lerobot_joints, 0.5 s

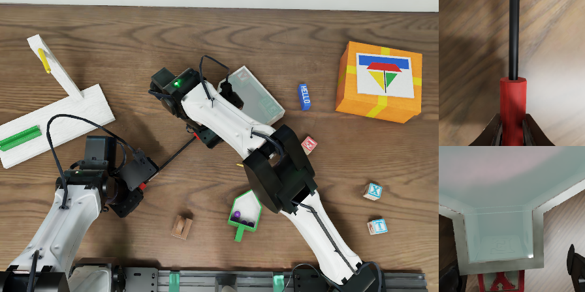R joints 43 145 126 -77 17 98, 371 30 33, 12 -29 -95, -80 -59 8, 72. L joints 0 73 30 -39 10 44, 202 222 34, 16 -16 -97, -70 -72 1, 16. Camera 27 30 892, 33 -1 -95, 1 -100 2
{"right_j1.pos": 43.3, "right_j2.pos": 144.9, "right_j3.pos": 125.6, "right_j4.pos": -77.0, "right_j5.pos": 17.2, "right_j6.pos": 97.7, "right_grip.pos": 74, "left_j1.pos": -0.1, "left_j2.pos": 72.8, "left_j3.pos": 30.4, "left_j4.pos": -38.6, "left_j5.pos": 9.8, "left_j6.pos": 43.8, "left_grip.pos": 17}

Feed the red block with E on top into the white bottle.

{"right_j1.pos": 38.0, "right_j2.pos": 126.3, "right_j3.pos": 113.1, "right_j4.pos": -77.7, "right_j5.pos": 8.8, "right_j6.pos": 57.1, "right_grip.pos": 61, "left_j1.pos": -11.4, "left_j2.pos": 80.6, "left_j3.pos": 36.2, "left_j4.pos": -34.4, "left_j5.pos": 6.5, "left_j6.pos": 30.5, "left_grip.pos": 0}
